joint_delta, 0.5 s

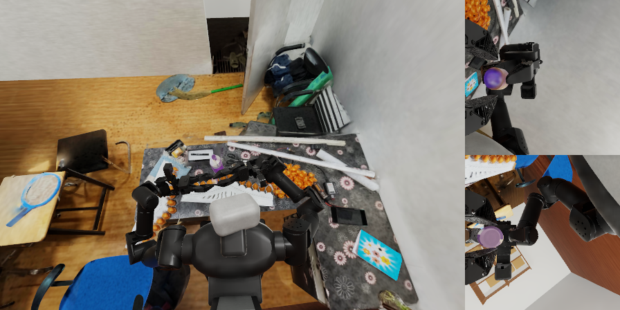R joints -34 -36 43 -108 -19 -38 54, 288 76 459, -31 95 6, 53 12 84, 33. L joints 7 37 24 -135 83 63 -48, 287 89 455, 6 -99 11, -85 1 53, 51. Camera 33 2 1349, 40 -1 -92, -4 -100 0

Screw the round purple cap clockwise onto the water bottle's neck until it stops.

R500500500500500500500467 L494499496499507502509460
